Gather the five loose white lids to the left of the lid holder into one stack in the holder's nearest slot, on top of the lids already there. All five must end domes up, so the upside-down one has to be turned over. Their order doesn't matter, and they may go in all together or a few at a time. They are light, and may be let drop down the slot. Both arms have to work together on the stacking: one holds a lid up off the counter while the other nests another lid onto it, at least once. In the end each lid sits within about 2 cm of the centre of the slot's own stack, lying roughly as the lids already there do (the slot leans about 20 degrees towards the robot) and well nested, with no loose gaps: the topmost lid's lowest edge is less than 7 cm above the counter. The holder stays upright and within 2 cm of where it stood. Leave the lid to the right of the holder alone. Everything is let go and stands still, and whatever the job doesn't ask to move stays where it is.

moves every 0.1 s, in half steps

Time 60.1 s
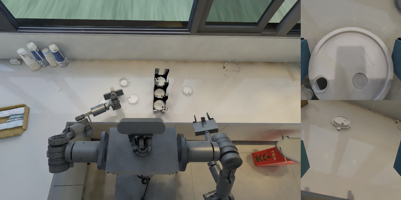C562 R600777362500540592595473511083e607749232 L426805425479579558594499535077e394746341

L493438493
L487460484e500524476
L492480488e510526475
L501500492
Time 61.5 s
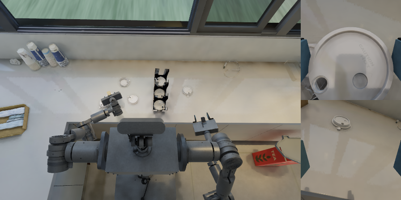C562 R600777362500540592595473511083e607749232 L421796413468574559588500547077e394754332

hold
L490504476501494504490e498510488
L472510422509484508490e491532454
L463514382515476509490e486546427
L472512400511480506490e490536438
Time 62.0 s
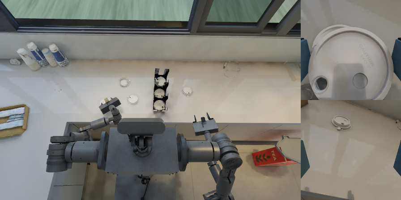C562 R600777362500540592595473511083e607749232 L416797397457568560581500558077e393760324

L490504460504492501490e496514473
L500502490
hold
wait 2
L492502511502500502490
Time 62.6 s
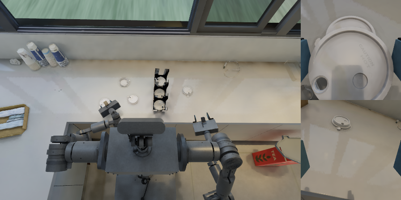C562 R600777362500540592595473511083e607749232 L415797393456567560580500560077e393761320

L485504520
L482502521502500500490e503508484
L482502521504500503490e510512475
L483506517
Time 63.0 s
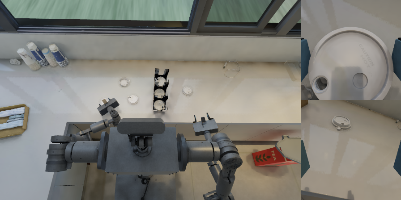C562 R600777362500540592595473511083e607749232 L411798398455565561580499560077e393762318

L483504519
L487502516502500500490e511508484
L487502516e515510480
L485508516
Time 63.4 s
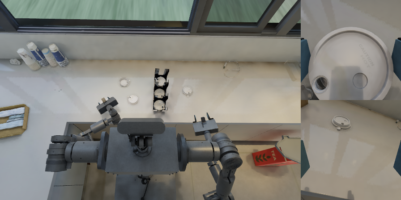C562 R600777362500540592595473511083e607749232 L408799402455564562580499560077e394763317

L482506521
L490510512493500495490
L495514505484500489490e508498503
L500514502480500485490e509496508
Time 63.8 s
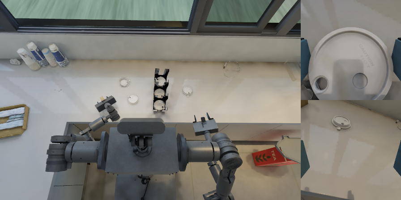C562 R600777362500540592595473511083e607749232 L406802404458572556580500560077e394762318

L502516500481500483490
L498508502489500492514
L498500502498500498506
hold
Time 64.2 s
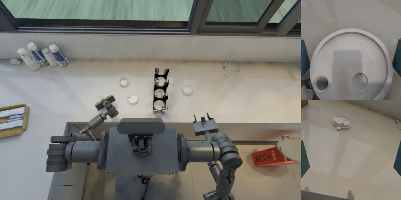C562 R600777362500540592595473511083e607749232 L406803405463577551580499560082e394761321

hold
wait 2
L502454500
L500406500
L501436504
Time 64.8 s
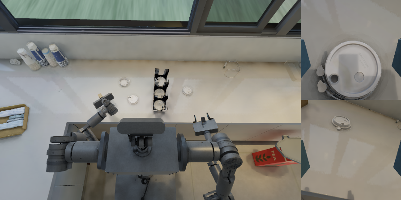C562 R600777362500540592595473511083e607749232 L406792404463577551580499560082e394760323

L503484505
hold
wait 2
L525506506498506500500e513498506
L596524522496526499500e540496513
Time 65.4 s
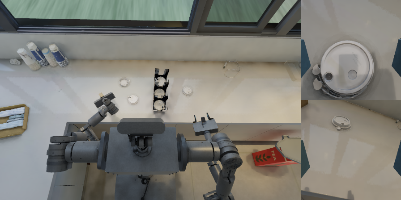C562 R600777362500540592595473511083e607749232 L411793406465578552583500556082e398759324

L675540535496550499500e570492518
L726542532496562499500e590484521
L734532517498562500500e594478520
L702518503502554498500e581478514
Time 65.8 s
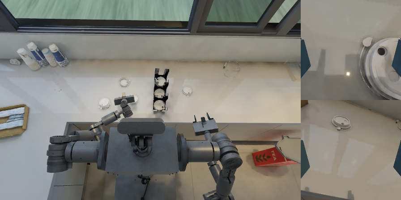C562 R600777362500540592595473511083e607749232 L457800411491579561599499515082e414756328

L624506496502532498500e548484506
L547502498500512500500e520492503
L508500501
hold
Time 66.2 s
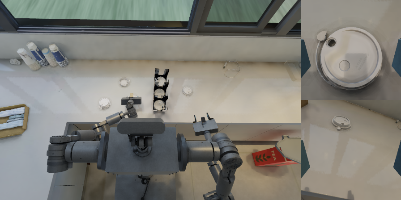C562 R600777362500540592595473511083e607749232 L468801411498579562600499505082e419754329

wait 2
L499512508e502498500
L499534520e506496503
L499540520e505494505
L498520510e504496503
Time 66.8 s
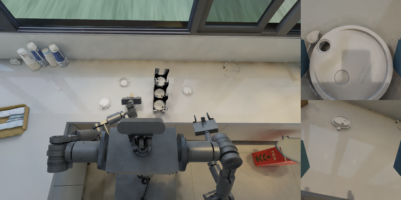C562 R600777362500540592595473511083e607749232 L468807414497579562600500505082e420753330

L499504504
hold
hold
hold
L500500500500500500487
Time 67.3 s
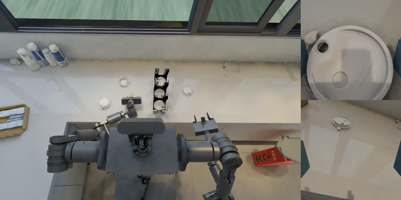C562 R600777362500540592595473511083e607749232 L468807414497579562600500505082e420753330

L500500500500500500487
L500500500500500500492
L500500500500500500492
L500500500500500500492
L500466500
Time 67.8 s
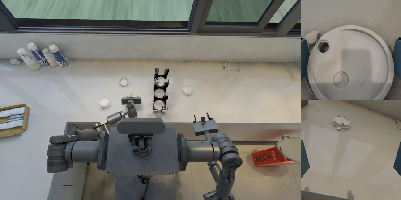C562 R600777362500540592595473511083e607749232 L467806414497579561600500505078e420753330

L500432500
L484428497
L464438494
L457444493
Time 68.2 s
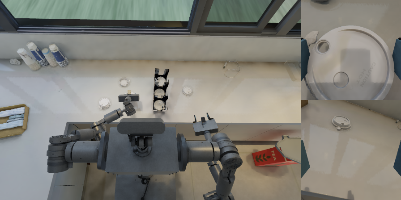C562 R600777362500540592595473511083e607749232 L463792413497579562600499505078e417753331

L459444493
L478470498
L494492501
hold
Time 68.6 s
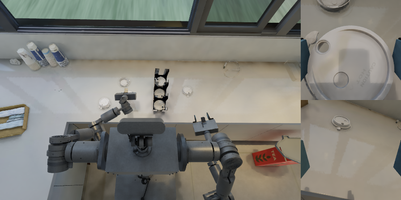C562 R600777362500540592595473511083e607749232 L459786412497579562600499505078e413754331

hold
L479510494502496500490e486510489
L421532477508484503490e452534461
L356552450512470504490e413556425
L322552426515464505490e389558398
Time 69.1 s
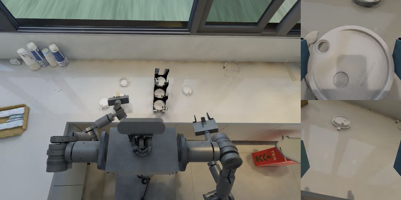C562 R600777362500540592595473511083e607749232 L437792406486573567598500521078e401761322

L324536412517468505490e385544389
L356520415513476504490e399526400
L408508442508486503490e436510435
L465502476504494501490e476502474
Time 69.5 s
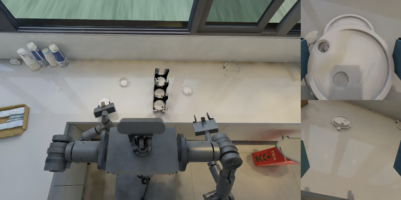C562 R600777362500540592595473511083e607749232 L412796392474567569593500536078e384766304

L495500495
hold
hold
hold
L496502512
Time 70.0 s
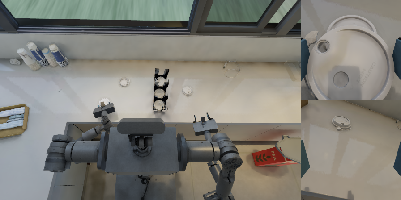C562 R600777362500540592595473511083e607749232 L411796392473567570593499536078e383766304

L492504523502500502490
L489502527
L491502527504500501490e513504494
L489500527e515506492
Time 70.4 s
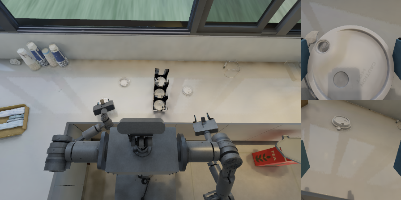C562 R600777362500540592595473511083e607749232 L410796398473565572593499536078e384766305

L490504523
L493502519502500502490
L493502519
L490504525
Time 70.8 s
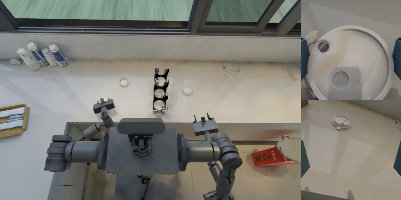C562 R600777362500540592595473511083e607749232 L409797402473564572594500535078e385766306

L487504526
L493510515490500496490
L497514506481500493490
L499512504479500490490
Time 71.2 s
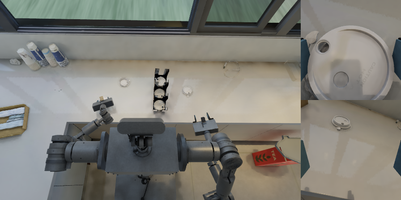C562 R600777362500540592595473511083e607749232 L407800405475572565593500535078e384764311

L500514502477500490490
L500506502487498494514
L500500502496498497505
hold
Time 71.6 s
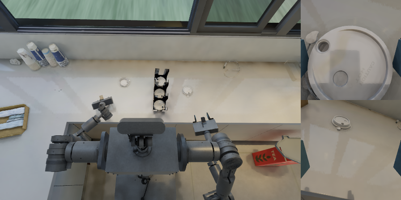C562 R600777362500540592595473511083e607749232 L407801405478578559593499536082e385762315

hold
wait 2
L500480500
L500460500
L515442521502502500460
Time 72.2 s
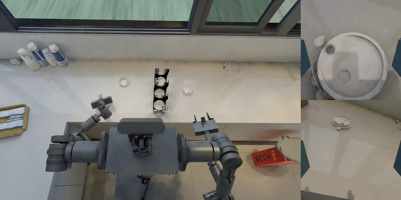C562 R600777362500540592595473511083e607749232 L407796406477578559593500536075e385761317

L528432539502502500460
L520456528502500500460
L507486509500500500468
L500500500498500500480
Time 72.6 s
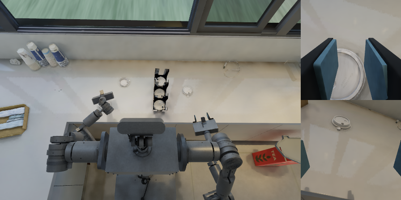C562 R600777362500540592595473511083e607749232 L410789410478577559593499536023e389759323

L500500502500500500492
hold
hold
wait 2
L502500502500502502500e500500500
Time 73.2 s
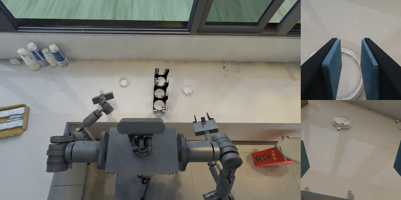C562 R600777362500540592595473511083e607749232 L410789410478578559593500536018e389759324

L511504508499510506500e503498505
L522506516498520510500e505496509
L531510523495528515500e508492515
L539514531494534521500e512488522
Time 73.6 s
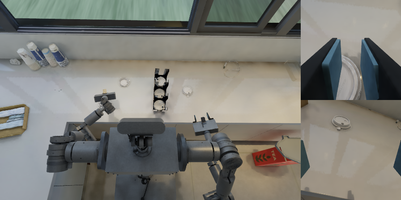C562 R600777362500540592595473511083e607749232 L415791414480577561598510519018e390757326

L547514536496542526500e514486525
L550516539495548530500e514486525
L550520539495550532500e516484527
L554520539496554534500e515480529
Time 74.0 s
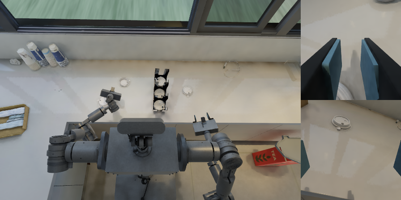C562 R600777362500540592595473511083e607749232 L426795422486575564593532482018e393754332

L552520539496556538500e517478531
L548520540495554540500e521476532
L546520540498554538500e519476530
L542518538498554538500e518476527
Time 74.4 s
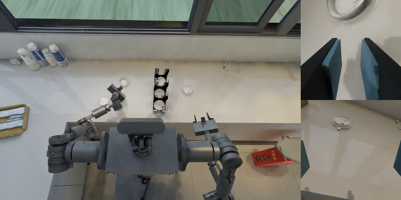C562 R600777362500540592595473511083e607749232 L437800430492574567564555447018e397749338

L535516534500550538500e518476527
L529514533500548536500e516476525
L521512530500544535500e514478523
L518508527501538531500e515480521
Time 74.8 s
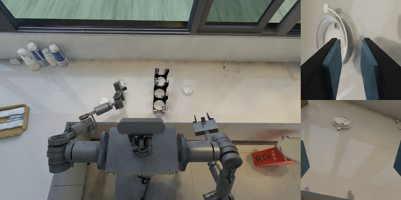C562 R600777362500540592595473511083e607749232 L443803437496572569526567431018e400745343

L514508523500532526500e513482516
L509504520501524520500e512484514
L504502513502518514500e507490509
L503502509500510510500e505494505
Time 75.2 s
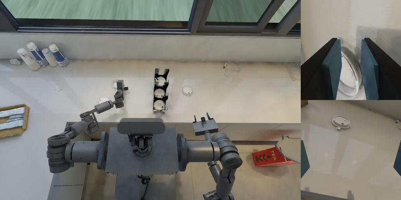C562 R600777362500540592595473511083e607749232 L445804440498572570505570429018e402742345

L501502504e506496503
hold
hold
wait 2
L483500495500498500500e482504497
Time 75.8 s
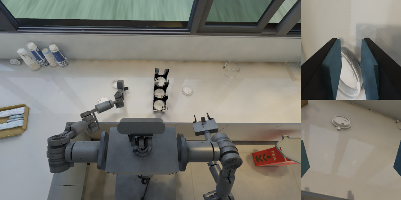C562 R600777362500540592595473511083e607749232 L445804441497572570503570428018e403741346

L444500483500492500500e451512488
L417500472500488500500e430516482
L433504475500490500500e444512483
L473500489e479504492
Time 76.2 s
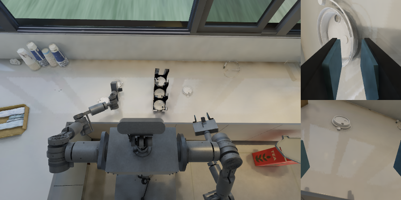C562 R600777362500540592595473511083e607749232 L431804436492571570508570429018e391744343

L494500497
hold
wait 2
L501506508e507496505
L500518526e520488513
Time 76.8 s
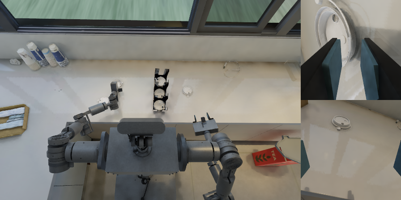C562 R600777362500540592595473511083e607749232 L431805436493572569508570429018e391744343

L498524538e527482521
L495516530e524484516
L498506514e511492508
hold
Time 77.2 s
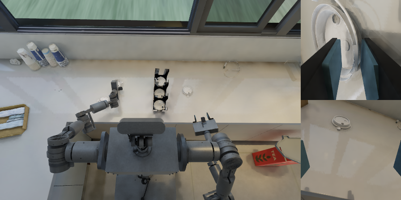C562 R600777362500540592595473511083e607749232 L431808442493572570508570429018e395741346

hold
hold
hold
L500498500500500500489
L500500500500500500489
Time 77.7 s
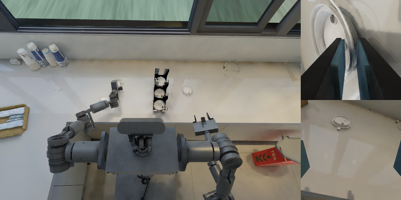C562 R600777362500540592595473511083e607749232 L431808442493572569508570429010e395741346

L500500500
hold
hold
hold
L500500500500500500492
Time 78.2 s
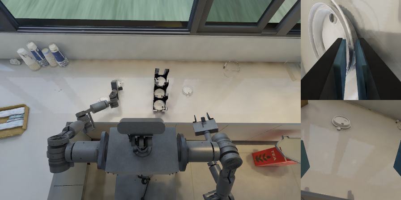C562 R600777362500540592595473511083e606750233 L431808442493572569508570429008e395741346

L500500500500500500492
L500500500500500500493
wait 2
R477470529504508513500 L500460500
R454442555508516524500 L500420500
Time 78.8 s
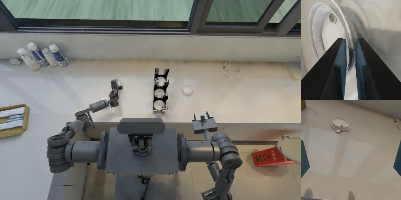C562 R597773366503539592597478506083e604753237 L431803442493572569509570429008e394740346

R444428568511516528500 L515416484497490491493
R446430566511516528500e462554593 L528428466492482485493e524518488
R444426568513518531500e454548604 L537430460493480483493e541526483
R444426568511516528500 L538436454491478480493
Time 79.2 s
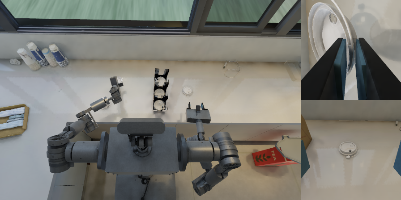C562 R587761378507533594600496494083e594763254 L435788436491575566522566428008e396741346

R444426568511516528500 L538432458491480482493
R444428566511518528500 L537432460493480483493
R444430566511518530500e432504614 L537426460493478483493e554494503
R444428566511516530500e450496617 L538428458491480482493e556490505
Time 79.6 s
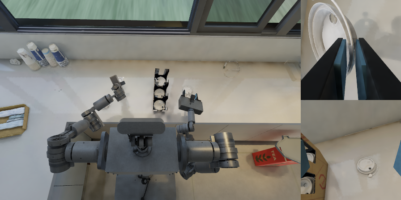C562 R574744394514528595595522479083e574767278 L444772425491581558544555429008e406739347

R433428550516508527500 L539432458493480483493
R419430535522502528500 L538428458493480483493
R416438527522500528500e478490537 L539428458493480483493
R418440527521500530500e492492547 L537428460493478483493e533456522
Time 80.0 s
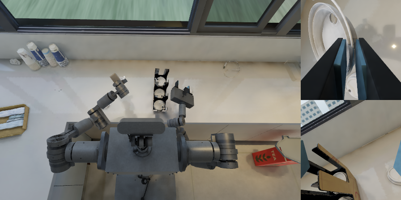C562 R558730402512516598587546482083e565764290 L451757416493586551562544435008e417734349

R420438527524500526500 L537428460493480481493e526450525
R418438527522498526500 L533428461493480483493
R418438527522498528500e501482577 L537428460493480483493
R420434527524500528500e504476586 L538428458493480483493e536446516
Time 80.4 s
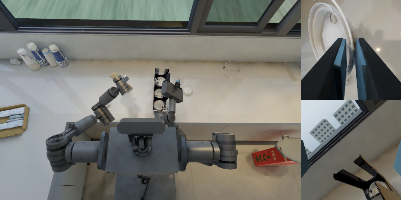C562 R542719407509504599576564490083e564761301 L457744408496589545575533442008e424725352

R419434525522500526500 L537430460493480483493e528442517
R419434525522500526500 L535426461492480485493
R418432527524500526500e495444603 L538426458493480483493
R420432527524500526500e496426611 L533426459493480483493
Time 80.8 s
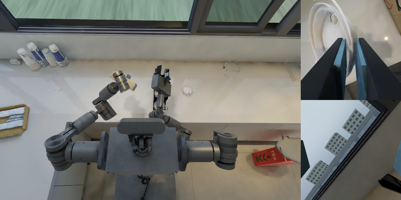C562 R525706412511490599560580502083e562752320 L465729398502592539587518454008e429712356

R455456515514500513500 L518456479495488491493e493448517
R488484502 L505486497e493480507
hold
hold
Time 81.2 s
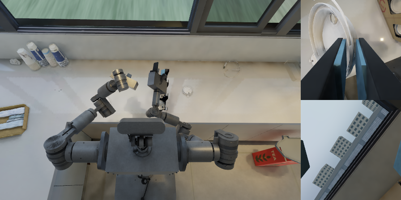C562 R519700414511484598556583507083e561746328 L468723395503593537590514458008e429706358

hold
R498502502499498504500e502500500
R491510507496494510500e504500503
R480520513493488515500e507498505
R469526517490480525500e511498510
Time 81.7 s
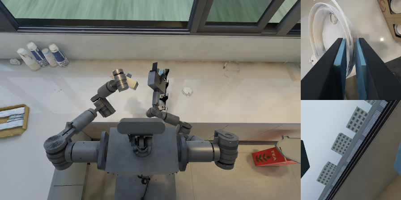C562 R516704416506490599548588506083e562746329 L468723395503593537590514458008e429706358

R461532518485476532500e514496513
R453540516482474537500e516496515
R445544513479470543500e518496515
R440548508472470548500e519494517
